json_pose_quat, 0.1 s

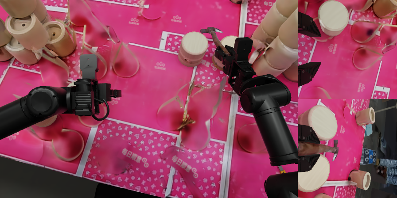R 748 -234 192, 79 17 -58, 22 -98 1, 25. L 460 201 245, 30 6 -95, 19 -98 0, 62. Camera 214 5 1021, 31 5 -95, 14 -99 0
{"right": {"position": [0.748, -0.234, 0.192], "rotation": [0.047, -0.884, -0.099, -0.454], "gripper": 0.025}, "left": {"position": [0.460, 0.201, 0.245], "rotation": [0.016, -0.984, -0.092, -0.152], "gripper": 0.062}}

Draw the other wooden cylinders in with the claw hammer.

{"right": {"position": [0.746, -0.229, 0.172], "rotation": [0.052, -0.885, -0.106, -0.450], "gripper": 0.000}, "left": {"rotation": [0.016, -0.984, -0.093, -0.152]}}
